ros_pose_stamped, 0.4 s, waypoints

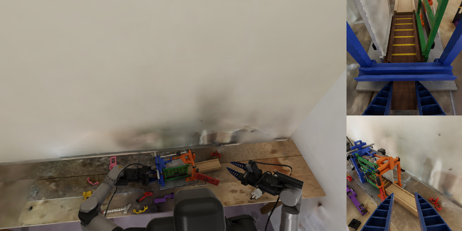R 328 -282 270, 67 67 -32, 71 -71 0, 34. L 416 141 26, 9 -85 -52, -99 -11 0, 32. Camera -65 41 1203, 65 -4 -76, -9 -100 -3
right_pose: {position: {x: 0.3283, y: -0.2821, z: 0.2701}, orientation: {x: -0.751, y: -0.311, z: -0.538, w: 0.223}}
right_gripper: {position: 0.0344}
left_pose: {position: {x: 0.4158, y: 0.1407, z: 0.0262}, orientation: {x: 0.650, y: -0.581, z: 0.364, w: 0.328}}
left_gripper: {position: 0.0320}

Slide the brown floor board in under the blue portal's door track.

right_pose: {position: {x: 0.3283, y: -0.2821, z: 0.2700}, orientation: {x: -0.751, y: -0.310, z: -0.539, w: 0.222}}
right_gripper: {position: 0.0350}
left_pose: {position: {x: 0.4165, y: 0.1316, z: 0.0274}, orientation: {x: 0.647, y: -0.581, z: 0.366, w: 0.330}}
left_gripper: {position: 0.0000}
